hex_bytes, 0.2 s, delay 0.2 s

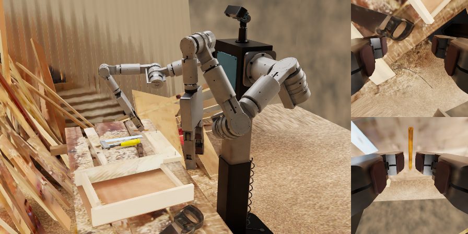R -221 891 2215, 50 87 6, -11 0 99, 33. L 78 642 1278, 7 100 5, 36 -7 93, 102. Camera 908, 0 34 94, 100 0 0

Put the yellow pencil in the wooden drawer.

7E180B82B800800800D87800800800800800800000
